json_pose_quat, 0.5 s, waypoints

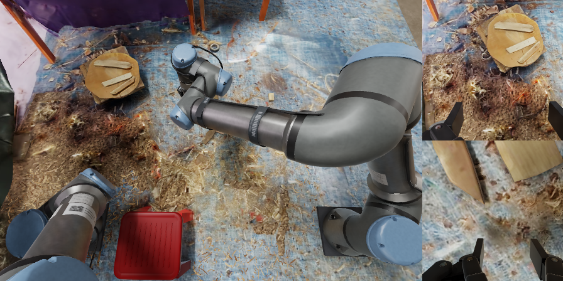R 508 82 55, 2 -3 -100, -44 -90 1, 51. L 370 542 472, 45 1 -89, 4 -100 1, 88. Camera 73 0 821, 33 1 -95, 2 -100 -1
{"right": {"position": [0.508, 0.082, 0.055], "rotation": [0.011, 0.974, -0.227, 0.014], "gripper": 0.051}, "left": {"position": [0.370, 0.542, 0.472], "rotation": [0.000, 0.973, 0.018, 0.232], "gripper": 0.088}}

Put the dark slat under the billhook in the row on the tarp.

{"right": {"position": [0.378, 0.015, 0.055], "rotation": [-0.008, 0.933, -0.357, 0.042], "gripper": 0.052}}
